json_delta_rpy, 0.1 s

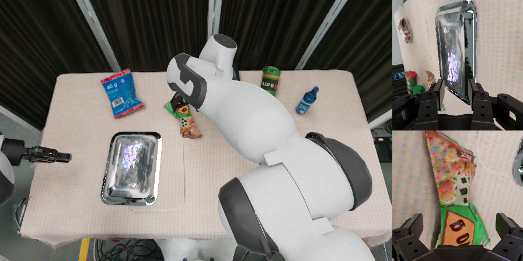R 619 80 45, -17 33 -93, -33 87 37, 85. L 393 442 118, 10 -82 -56, 3 56 -83, 30. Camera 182 29 879, 39 1 -92, 5 -100 1

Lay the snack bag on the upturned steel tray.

{"right": {"position": {"x": 0.0, "y": -0.1, "z": -2.9}}, "left": {"grip": 0.36}}
